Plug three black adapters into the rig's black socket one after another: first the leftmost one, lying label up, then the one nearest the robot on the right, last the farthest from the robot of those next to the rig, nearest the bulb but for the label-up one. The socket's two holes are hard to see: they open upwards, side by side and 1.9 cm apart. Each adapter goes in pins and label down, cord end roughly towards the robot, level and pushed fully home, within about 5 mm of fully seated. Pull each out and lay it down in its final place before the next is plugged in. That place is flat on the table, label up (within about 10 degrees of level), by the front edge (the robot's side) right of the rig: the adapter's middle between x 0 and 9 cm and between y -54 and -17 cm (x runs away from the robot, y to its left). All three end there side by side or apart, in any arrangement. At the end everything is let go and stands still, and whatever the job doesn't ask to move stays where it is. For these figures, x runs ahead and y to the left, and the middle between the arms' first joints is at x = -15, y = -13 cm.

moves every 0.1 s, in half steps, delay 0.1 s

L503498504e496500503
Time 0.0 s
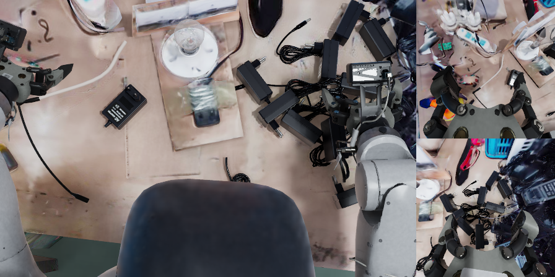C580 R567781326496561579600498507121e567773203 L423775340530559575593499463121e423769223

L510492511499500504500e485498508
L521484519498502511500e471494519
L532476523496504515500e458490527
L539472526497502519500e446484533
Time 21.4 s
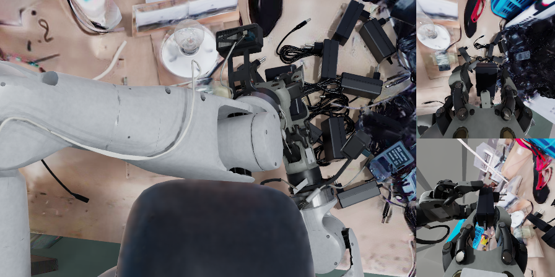C580 R530760314472479594538587530034e561765176 L529757323530575559590458507065e443667287

L503512508
L501508504500498500460
L500504500500498500460
L500502500500500500460
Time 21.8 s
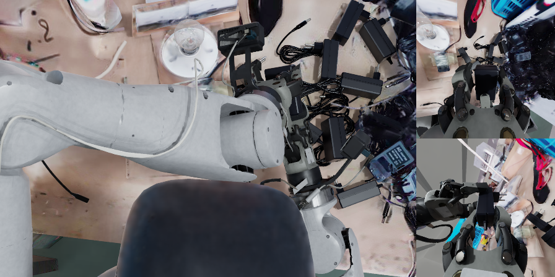C580 R530760314472479594538587530034e561765176 L529759324530574560590458508053e443668287

L500502500500500500460
L500502500500500500460
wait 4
R500498500500500500514
R500498500500500500513
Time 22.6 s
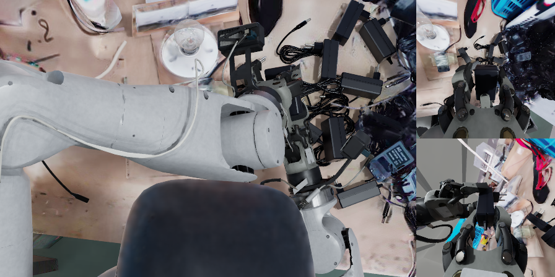C580 R530760314472479594538587530035e561765176 L529759324530574560590458507053e444668287

R500498500500500500510
hold
hold
hold
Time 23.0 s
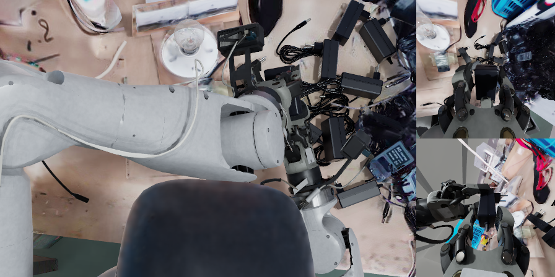C580 R530759314472479594538587531045e561764174 L529759324530575560590458508053e444668287

hold
R507508470
R515514443
R520522432
R512518447492496501525 L478520491497500509490
R504514463486490504525 L457540483492500515490
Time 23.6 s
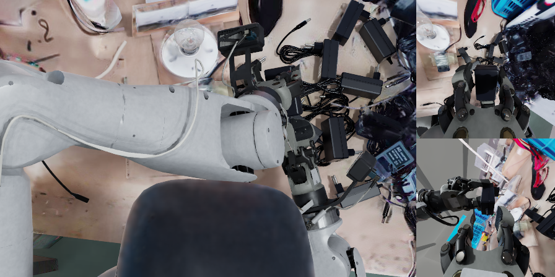C580 R533762303472480594537588530055e564759167 L528760324529575559591459508053e444668287

R501508469489488506514 L448552476491498520490
R496504485486486504500 L448552478491498520490
R489502498485484504500 L447554474491500520490
R488494502487484506500 L447552474491500518490
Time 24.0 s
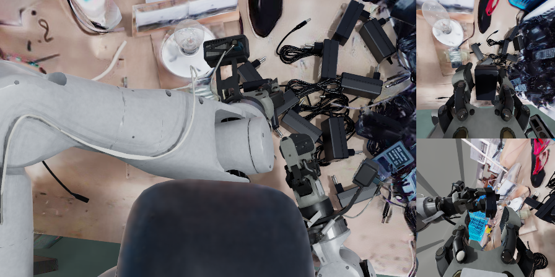C580 R532763300463489592529593523069e569756165 L517770319517582555596473511053e444669287

R486494504487484506500 L447552474491500520490
R487494506487484506500 L447554474491498520490
R489494508487484506500 L449554474491498520490
R489494508486484504500 L450554476489500518490
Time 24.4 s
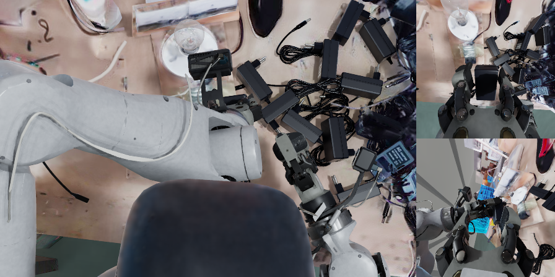C580 R529763301452496588521597515069e574757167 L507780315506586550598486513053e445671288

R489492506486484504500 L450556478489500518490
R489492506487486506500 L450558478489500518490e524508498
R491492507487486506500 L469558483485500510490e520512501
R491494506489488506500 L483550495485500504490
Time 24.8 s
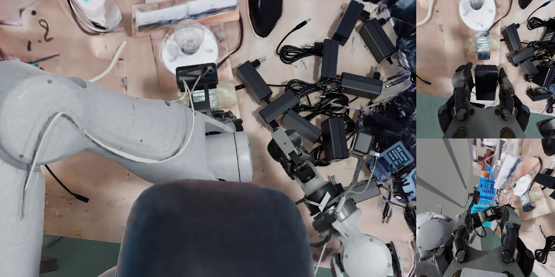C580 R526762302443504582515599506069e578758172 L499791310497591542599498513053e448674289

R495494505492490503500 L489544498484498501490
R495496505494492503500 L489538496486498500490
R497496505496494501500 L491530497490498502490e510508500
L494520499494500501490e518500497
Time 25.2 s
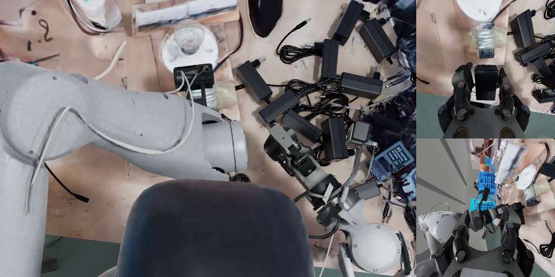C580 R524761302438506578512599502069e580760176 L497799309497594533599499514053e448678290

R495500505490490504500 L496508501
R489500506483484507500 L496502503
R493496509487486506500
R493496509489488506500
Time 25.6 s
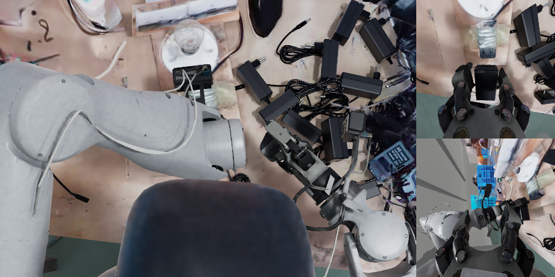C580 R522761303430510571508599493069e582762180 L497799310497595532599499513053e450677289

R493498509486486504500
R491498507486486504500 Le513492494
R497498509492492503500 Le513492494
R499500504
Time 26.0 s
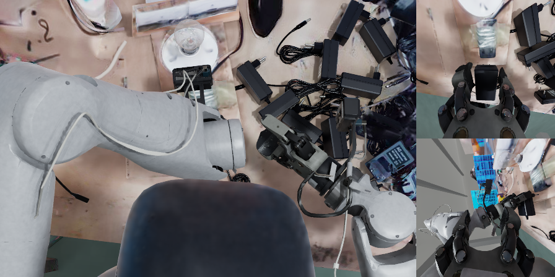C580 R520760304424513564505599485069e584763186 L497800310497595532599499513053e451677289

hold
hold
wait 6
L501500506
L500502512500498502490
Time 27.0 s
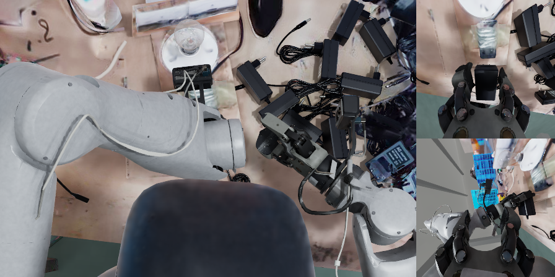C580 R520760304424513563505599485069e585764187 L497800310497595532599499513053e451676289

L500502514
L500504510
L500504510502500500490
L498504511
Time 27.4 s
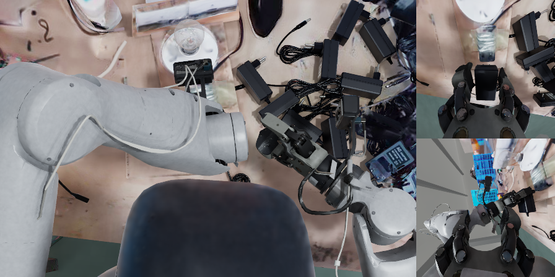C580 R520760304424514563505599485069e585764187 L497800313496594533599499514053e452677289

L500504510
L500504510500498502490
L500504510
L499506508
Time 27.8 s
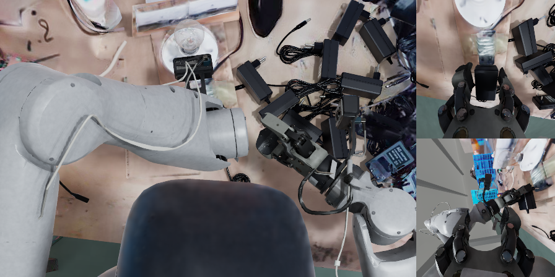C580 R520760304424514563505599485069e585764187 L498800315495594534599500515053e452678289

L497508509502500500490
L499510504
L500510500
L500510500
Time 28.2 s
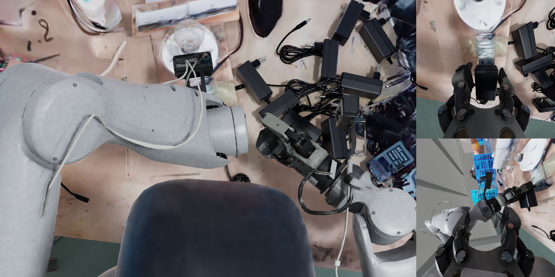C580 R520760304424514563505599485069e585764187 L497801317495594534599499515053e452679289

L500510498
L500512498
L500512498
L498510500
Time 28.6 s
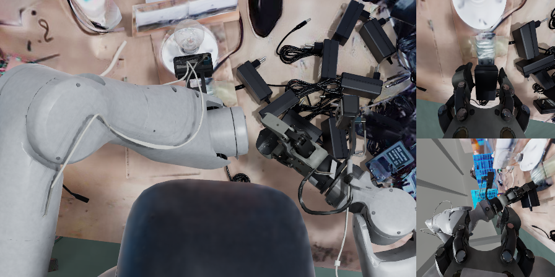C580 R520760304424514563505599485069e585764187 L497803316495594534599499515053e453680289

L500510500
L500510498
L500510498
L500510498
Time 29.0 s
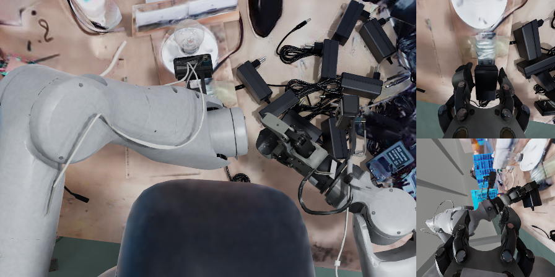C580 R520760304424514563505599485069e585764187 L497805317495594535599499515053e453682290

L500510498
L500510498
L500510500
L500512500
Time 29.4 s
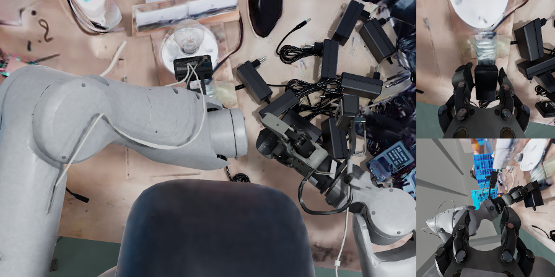C580 R520760304424514563505599485069e585764187 L497806317495594535599499515053e454683290

L500512498
L500510498
L500500500
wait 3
L500490500
L500478500
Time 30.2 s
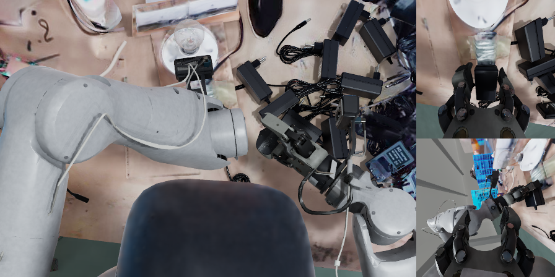C580 R520760304424514563505599485069e585764187 L497807317495594534599499515053e454682290

L500462500504500501490
L500452500
L501440504511500492490
L497430509516500485490
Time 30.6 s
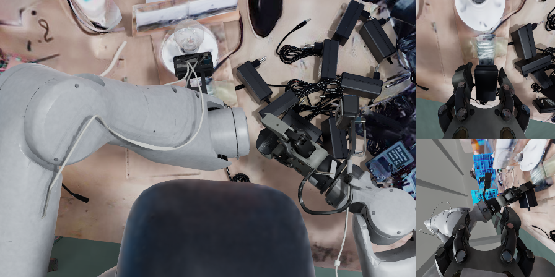C580 R520760304424514563505599485069e585764187 L498797318497592539599497515053e451677289

L494452501511500490490
L495474505503498481490
L493484507499500468490
L484484513500498464490
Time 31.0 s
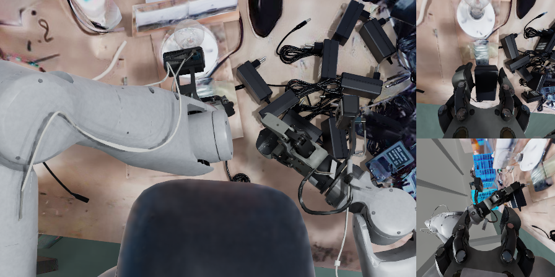C580 R520760304424514563505599485069e585764187 L498790319512589543597479515053e441671288

L483486509500496464490
L485486506499498466490
L485488508499498466490
L485488510498498464490
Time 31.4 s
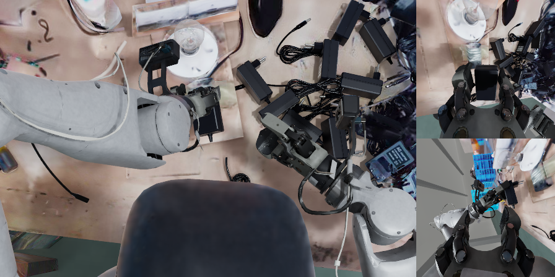C580 R520760304424514563505599485069e585764187 L496786322536582544587454515053e424672288

L483490507498498464490
L483488507499496466490
L483490507499496466490
L485488508498498464490
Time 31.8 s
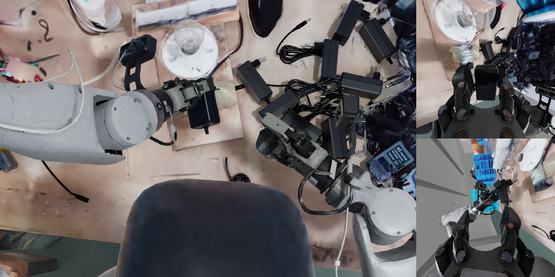C580 R520760304424514563505599485069e585764187 L494782324557569545571431516053e410676286

L483492509498498464490
L484490515498496464490
L484492513498496464490
R479506507 L486490512501498465490
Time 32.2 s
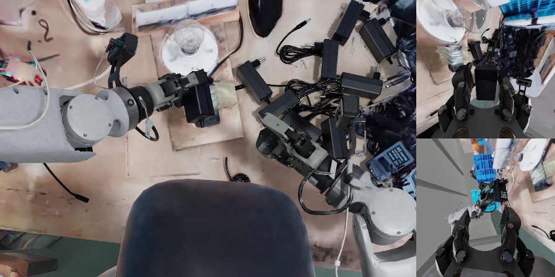C580 R520760304424514563505599485069e584764188 L493778327574550545549414517053e400683283

R457514513 L483492511499498466490
R446514515 L486490512498498464490
R444514515 L486490514500496464490
R465506510 L491498507499498480490
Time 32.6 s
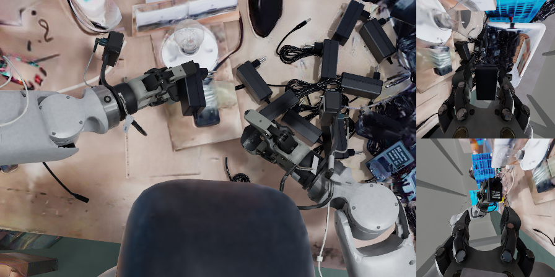C580 R511764307424514564506599485069e581767191 L490774329584528546523404516053e394692281

R471504509 L493500505498498484490
R469508511 L495488509501498478490
R465506510 L491494507499498478490e479546485
R479502505 L495500505498498488490e479536483
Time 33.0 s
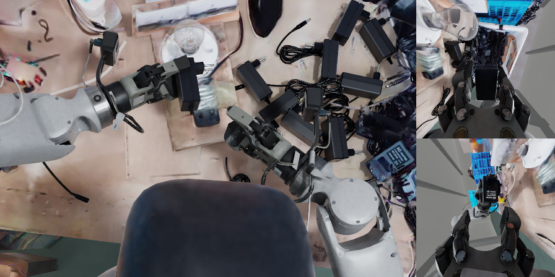C580 R505766308424514563506599485069e577769193 L489773330587517546510402517053e392698280

R485502504 L495498505500498490490
R483504507 L497494505500500488490
R483502507 L495498505500498488490
R485500504 L497498505500498490490e485532484
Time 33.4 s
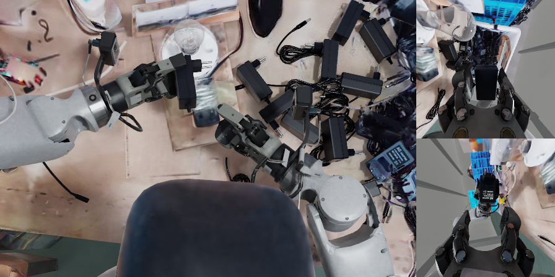C580 R502767309424514563505599485069e575770195 L488772331588509547502401517053e390704277

R486500504 L498500502499500492490e483534480
R486500504 L495496505498498490490
R486500504 L497498505499498492490
R488500504 L498498502501498494490
